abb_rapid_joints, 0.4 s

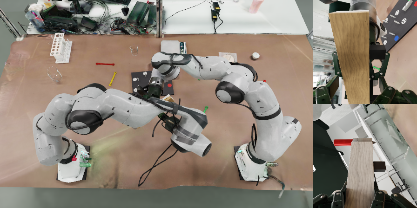R joints 41 49 10 -82 66 72 -13, 159 75 248, -97 23 1, -12 -48 -87, 45. L joints -69 37 -34 -89 55 60 -76, 170 32 268, 68 61 -42, -10 -49 -87, 74. Camera -300 28 1286, 45 0 -89, 0 -100 0
T_ROB_R: MoveAbsJ [41.1,49.4,9.5,-82.3,66.1,72.2,-12.9], vmax, fine, tool0;
T_ROB_R: g_MoveTo 45.2;
T_ROB_L: MoveAbsJ [-68.9,37.4,-33.6,-88.7,55.1,60.0,-76.5], vmax, fine, tool0;
T_ROB_L: g_MoveTo 74.1;

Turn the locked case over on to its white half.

T_ROB_R: MoveAbsJ [41.1,49.3,9.5,-82.3,66.1,72.2,-12.9], vmax, fine, tool0;
T_ROB_R: g_MoveTo 4.5;
T_ROB_L: MoveAbsJ [-67.0,34.7,-34.3,-92.8,54.5,62.6,-77.1], vmax, fine, tool0;
T_ROB_L: g_MoveTo 74.6;
